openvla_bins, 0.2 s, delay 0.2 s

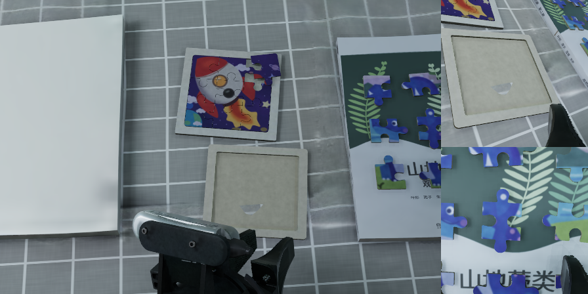R 281 -4 738, -2 13 99, 100 -3 2, 14. L 41 93 669, 52 -42 74, 84 14 -52, 32. Camera 711, -2 -43 -90

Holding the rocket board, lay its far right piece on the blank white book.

128 127 127 130 128 127 38 142 128 124 113 136 134 89
